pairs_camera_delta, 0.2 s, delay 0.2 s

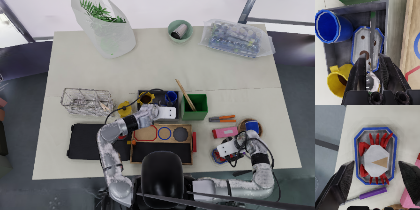R 306 209 1062, -24 45 86, -34 -87 36, 64. L 15 39 1096, 28 6 96, -3 100 -5, 17. Camera 1103, 0 -37 -93

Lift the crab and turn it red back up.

R: position x=-2 y=+4 z=+7 rotation rx=+0.2 ry=+0.3 rz=-0.6 grip=-40 | L: position x=-5 y=-1 z=-10 rotation rx=+0.0 ry=+0.1 rz=-0.5 grip=-1
